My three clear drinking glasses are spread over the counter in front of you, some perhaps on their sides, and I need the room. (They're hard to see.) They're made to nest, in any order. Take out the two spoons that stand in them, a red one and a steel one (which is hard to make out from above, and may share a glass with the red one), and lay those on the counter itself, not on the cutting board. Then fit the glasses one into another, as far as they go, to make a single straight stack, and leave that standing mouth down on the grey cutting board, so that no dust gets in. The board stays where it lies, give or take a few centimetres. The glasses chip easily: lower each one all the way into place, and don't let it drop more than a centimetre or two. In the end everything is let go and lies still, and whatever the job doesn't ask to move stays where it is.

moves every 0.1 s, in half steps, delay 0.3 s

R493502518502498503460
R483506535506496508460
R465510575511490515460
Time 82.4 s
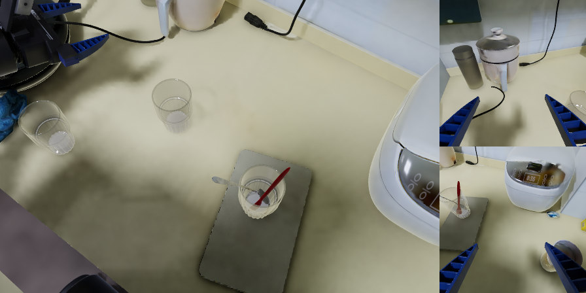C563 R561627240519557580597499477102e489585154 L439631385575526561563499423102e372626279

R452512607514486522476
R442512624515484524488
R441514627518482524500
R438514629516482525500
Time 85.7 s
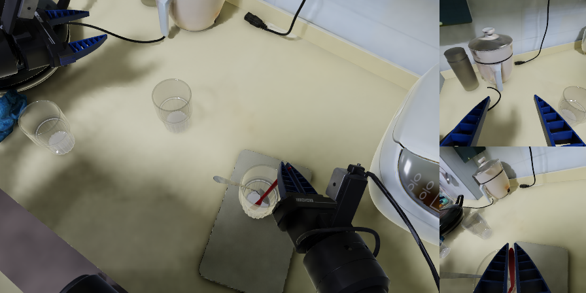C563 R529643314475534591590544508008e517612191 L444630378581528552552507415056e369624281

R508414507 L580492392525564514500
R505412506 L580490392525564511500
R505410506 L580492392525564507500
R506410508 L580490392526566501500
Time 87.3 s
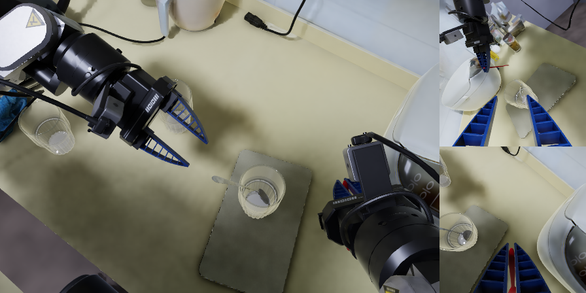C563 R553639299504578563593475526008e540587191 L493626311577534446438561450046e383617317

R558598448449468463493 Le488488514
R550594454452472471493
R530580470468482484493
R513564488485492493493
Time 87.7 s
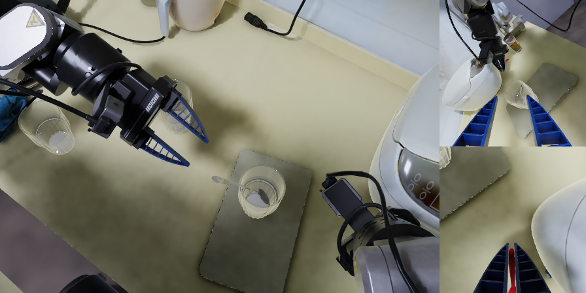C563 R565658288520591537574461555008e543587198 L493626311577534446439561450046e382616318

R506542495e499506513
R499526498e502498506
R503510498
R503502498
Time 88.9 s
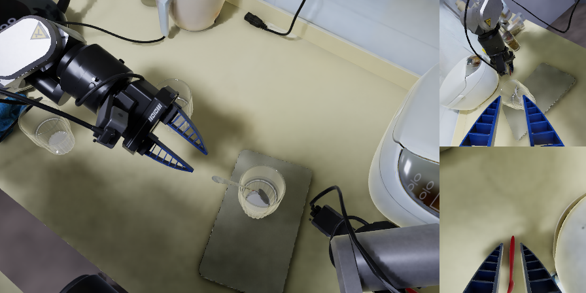C563 R571675283527594521563466570026e543590206 L494630308578534447438559448033e382617317

R534426441500500497540 L527514486
R548438423500500497540e511408433 L517508490
R541460433499500498528e506424451 L509504496
R528474457499500498512 L503500498
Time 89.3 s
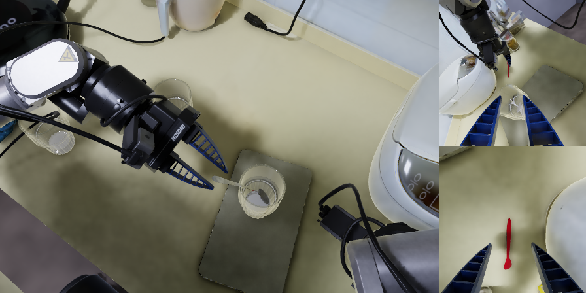C563 R573661276527594522563466570073e546580199 L502636303577534447438558447033e388619314

R510490480
R504496492
hold
hold
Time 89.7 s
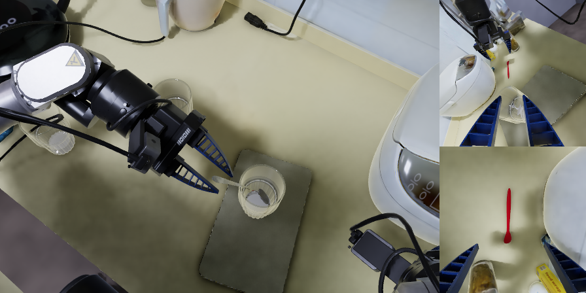C563 R579655267528594521563465570101e547569191 L503636303577534447438558447033e389620314

hold
R481496509504502505500 L500500500500500500467
R466492518507506510500 L500500500500500500467
R431484538515512521500 L499482498500500500482
R401478555524516530500 L496464498
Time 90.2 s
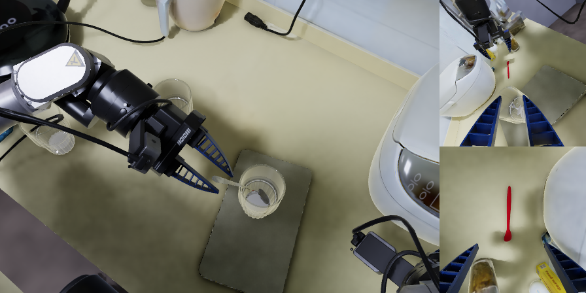C563 R578655267526594522564466569101e547569191 L503636302577534447438558447018e389620314

R387474565525518534500 L490424500
R381474567524518537500 L487394499
R380472570523518538500e489552508 L487376499
R380472570522518541500e487562512 L486372498
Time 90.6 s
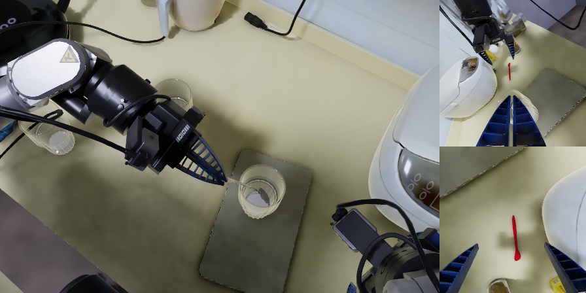C563 R562651275514594532576469558101e546570191 L503630302577534446438557446004e389618316

R383474568521516542500 L482376503506502498497
R388474564518514539500 L479382508509502496497
R419478549513510528500 L461428541527504490497
R445486530509506519500 L443472571545506484497
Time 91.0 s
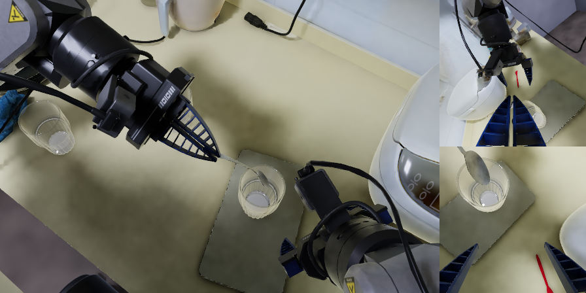C563 R538646289493589546590486542101e544579193 L500606301577534446438557447004e389612324

R473494514504504509500 L445530574554508486497e431472513
R489498505 L455570560558510488497e426488494
L467608539557512490497
L476626525557514490497
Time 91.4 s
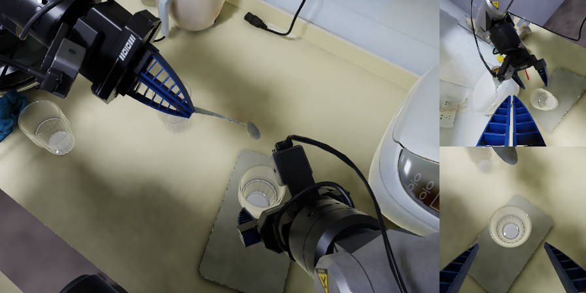C563 R523642298481582554594499534101e543586196 L491594311578540452442574466004e385605331

L479632518555514494497
L479630518555516494497
L479630518556520496497
L479632518553520498497
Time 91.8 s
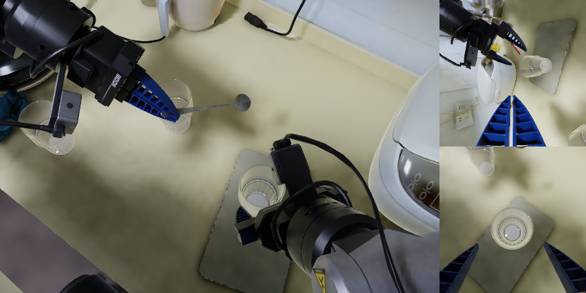C563 R522642298480582554594500534101e542586196 L485616320578552466448585509004e373606326

L480630517553520501497
L479632518554522503497
L481624514548522505497
L481618511542518507500
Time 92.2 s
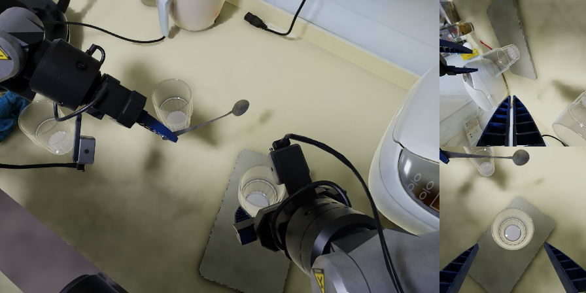C563 R522642298480582554594500534101e542586196 L482643325576561480456573552004e367611318

L489590505525512504500
L492570499508506501500
L497542500
L498528497
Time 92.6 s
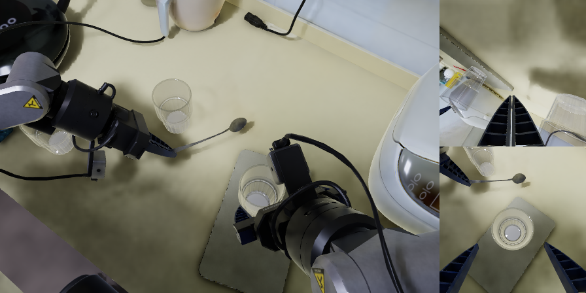C563 R522642298480582554594500534101e542586196 L478667329573568491464548580002e365614313

L499514498
L496508498
L499502498
L499502498
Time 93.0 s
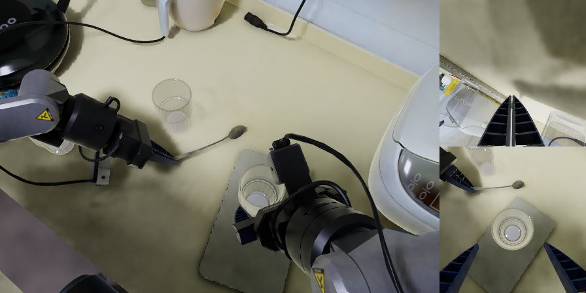C563 R522642298480582554594500534101e542586196 L478675329573568492466546582002e366615311

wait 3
R499512508 L497502500500500503527
R496526515 L497502500500498503527
R490546527 L494480502502500499518
R487558539 L486460501
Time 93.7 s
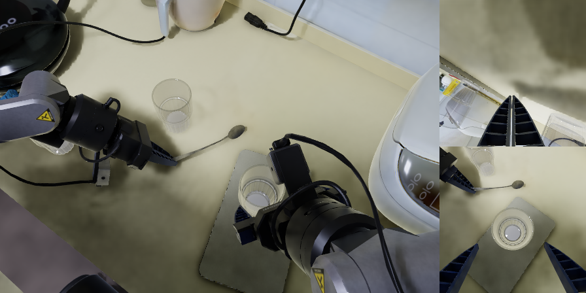C563 R522642299480582554594500534101e542587196 L478675329572568492466546582006e366615311

R484554536 L468432511500498500540
R490544530 L455410513500498500540
R494530519 L446396522503500500540
R495520514 L440392524501500502540
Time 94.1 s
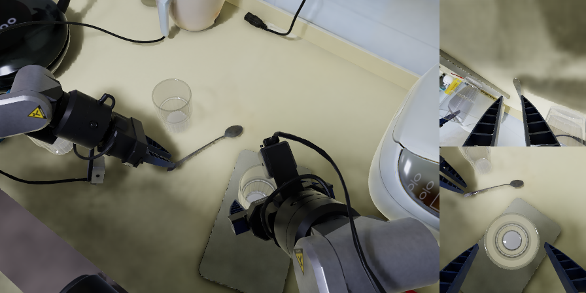C563 R520652304481582554594500534101e540593202 L475670329572568492466546582035e363612312

R499510508 L443394527501500502528
L444402526503500500511
L458430521
L472458513
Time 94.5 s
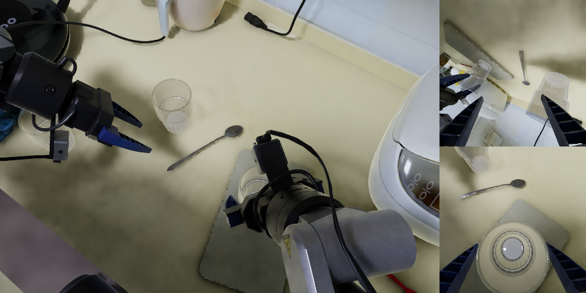C563 R519657308480582554594500534101e538597205 L465648332573568491466547581096e352601317

L486482505
L495494504
hold
hold
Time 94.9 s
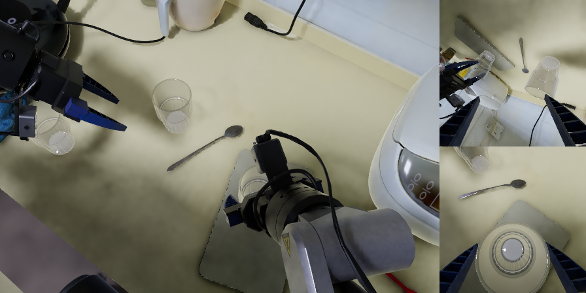C563 R519657308480582554594500534101e538598206 L457635336573568492466546582101e345590318

hold
R500500500500500500460 L500498500491490501500
R500500500500500500460 L503498498482482499500
R500480500500500500460 L511500495462468495500
R499460498500500500460 L514500492445452496500
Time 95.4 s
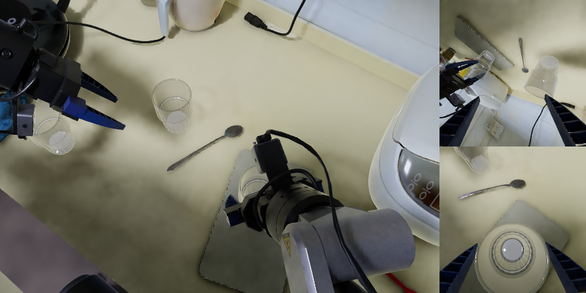C563 R519658308480582554594500534094e538597206 L457635336573568492464548580101e344590318

R496442505504514509460 L517500493436446494500
R493438508507530517460 L519498491434446494500
R485456506512548533490 L519498491431448493500
R478474506516562545490 L517498493431448493500
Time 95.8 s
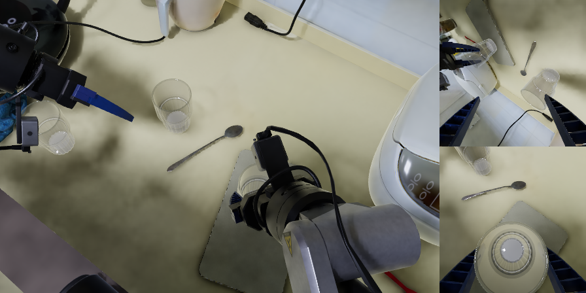C563 R518653308480581554595502532080e538597205 L459635334576564491447570548101e345594315

R472484506517564554490 L517500493429450495500
R470482507520562557490e404568449 L517498493426452494500
R472484506519558560490e390566454 L517498493424454494500
R470482507520556565490 L517500493426456494500
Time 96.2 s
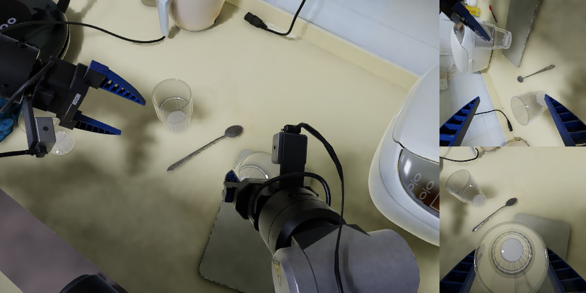C563 R515644311483569571594533490080e529604197 L464635332583555491445580475101e347602308

R475482506519552567490 L517500493425458495500
R475480506522548568490 L517500493422460495500
R476482505523546572490 L517500493421462493500
R475482506523542575490 L517500493422464495500
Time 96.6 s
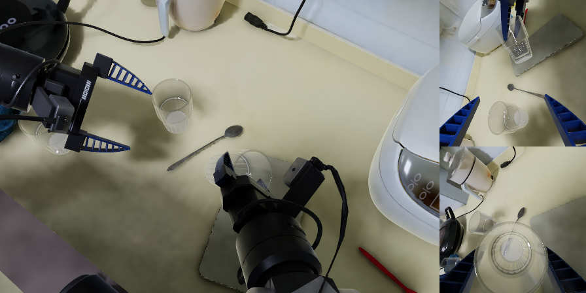C563 R510642312487553584565568466080e510614189 L467634330588547491462555426101e349608303

R479488505521536574490 L517500493420466496500
R476486505523530572490 L517500490419468494500e524528465
R484494502516520553490 L517502490416470494500e524526465
R490498500511512532490e498492484 L517500493415470495500
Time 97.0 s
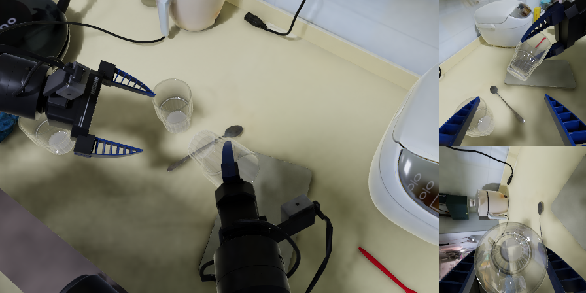C563 R504637314493533594509594468080e488618185 L470634329592538491489502401101e353613297

R496498501506506515490e518492484 L517502493416474497500
R494502499 L517500490416476494500
L517500490416478494500
R500496500 L517502490415480495500
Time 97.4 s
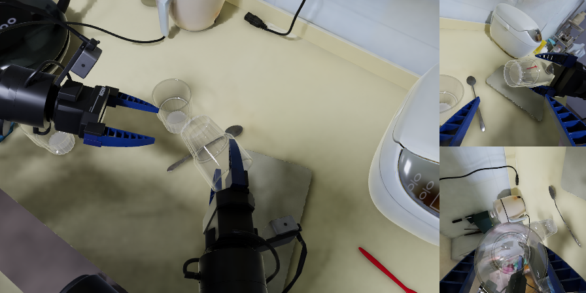C563 R502636315497520598473594480080e481617183 L474633327596528491511436424101e357618291

R500496500e515496494 L517502490418484496500
R500496500e517496493 L516502491420486496500
L512500493443490497500
L508500494466494498500e514508485
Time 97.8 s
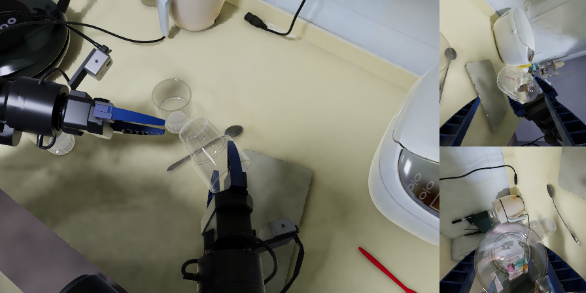C563 R502636315497520598472594480080e482617182 L478633325598518491516403479101e361621287

L505500496483498497500
hold
hold
hold
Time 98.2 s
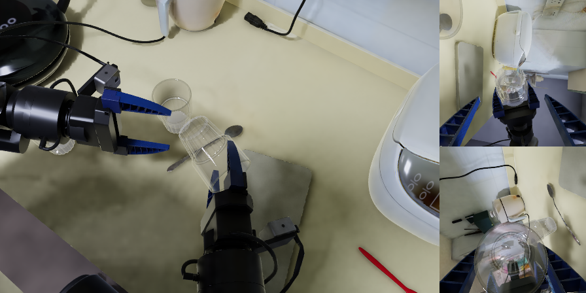C563 R501636315497520598472594480080e484616182 L480633323599513491514401510101e363622285

hold
hold
L513504501
L526504498
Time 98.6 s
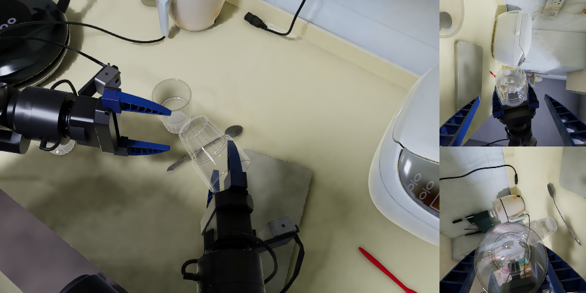C563 R501636315497519598472594480080e484616182 L480633323599513491514401510101e364623285

L550506494
L566508492498498501500
L562506490
L552504490
L535504494
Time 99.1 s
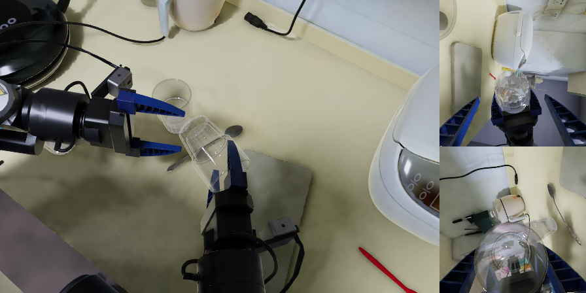C563 R501636315497519598472594480080e484616182 L489635323599514492515402511101e369624287

L522502496499500498500
L510502500499500498460e498498514
L504500499500500500460e492496513
L500502497501500502460
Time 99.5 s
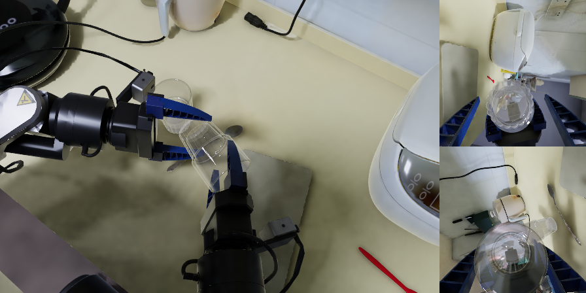C563 R501636315497519598472594480080e484616182 L496635322599513492514402511101e375626288

L500500497500500500460
L500498497499500498460
L500498497500500500460
L500498497500500500460
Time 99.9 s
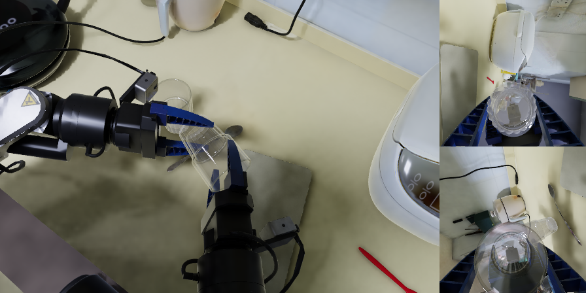C563 R501635315497519598472594481080e484616182 L497636322599513492514402511066e375626290

hold
hold
hold
hold
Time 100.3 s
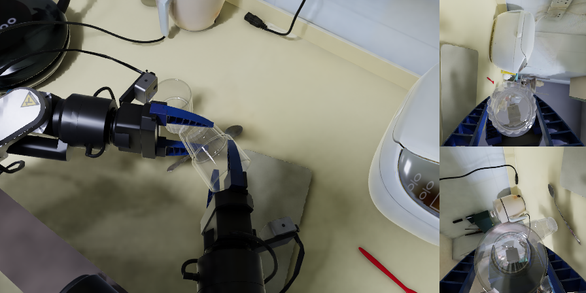C563 R501635315497519598472594481080e484616182 L497636322599513493514402511066e375626289

R500500500500500500522
R500500500500500500522
R501498484500500500518 L491500511
R502494469 L483502527
R503490433 L498510521527504507490
R505486408 L516516505554510513490e501492542
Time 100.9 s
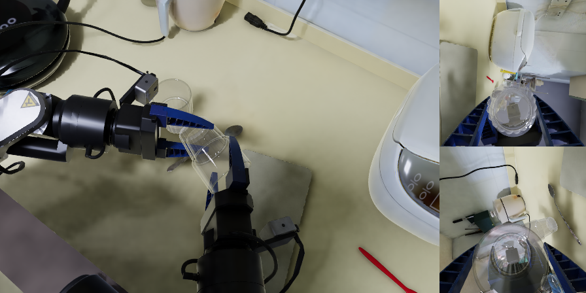C563 R501635314497519598472594481100e485614179 L496635322599513491514402512066e374626291

R505488388 L535516487571518515490
R505484378 L545520477580524518490
R505490402 L553514471582530517490
R509494431 L552514472582532517490
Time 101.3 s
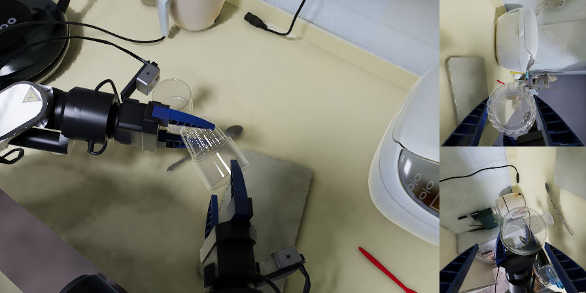C563 R502631298496518598472594482101e483605168 L499639323596525491522405477065e376624297

R505498466 L552514472581536516490
R505502489 L552516472576540516490
L553518474575544517490
L553516474573548516490
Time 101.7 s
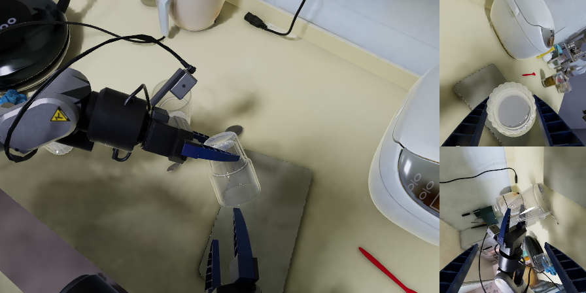C563 R502629283497519598472594481101e474595160 L509644317589544489520440423065e385622307

L548518477563546511490
L541524482553540511490e570472528
L525534494530520508490e541490505
L513536501508506501490
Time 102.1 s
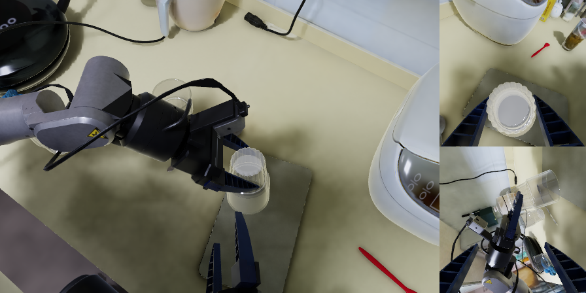C563 R503629283497519598472594481101e473594159 L519648310579560486492488401065e398618317

L502532506
L501520504
L504506505
L502502506
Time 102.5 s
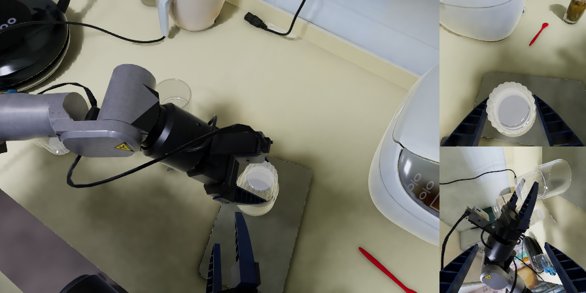C563 R503629283497519598472594481101e473594159 L521656309575565487482500402065e404615319

L504500505
L504500505
L501498504
L502498506
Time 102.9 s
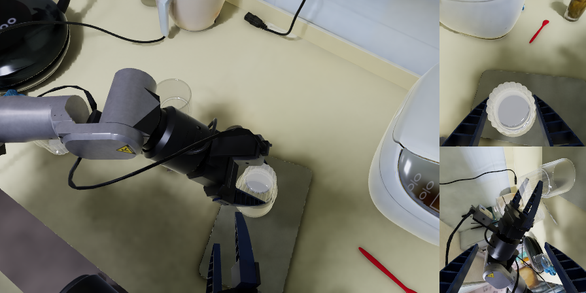C563 R503629283497519598472594481101e473594159 L521656309575565487482500402065e404616319

L501500504
L501500504
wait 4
L500500500500500500532
L500498500500500500532
L491492501500500500525
L481484501500500500506
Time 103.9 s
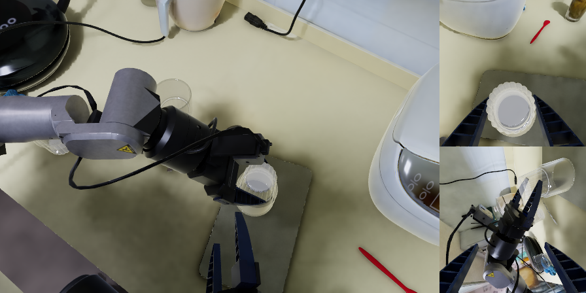C563 R503629283497519598472594481101e473594159 L522656309575564487483500401071e403616319

L460468509
L444452511
L432456529499494506507
L426466544499490508507
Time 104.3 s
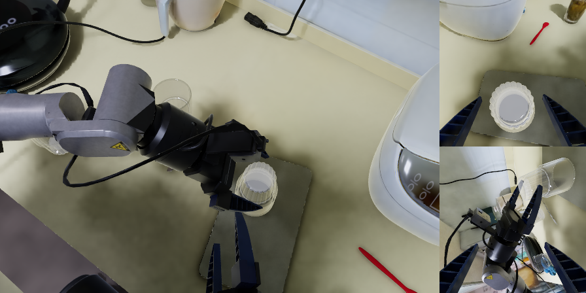C563 R503629283497519598472594481101e473594159 L519653310576564487483501402095e401615320

L418484567499486513500
L413498581499484516500
L410504588499482516500
L410504588500480517500e441478508
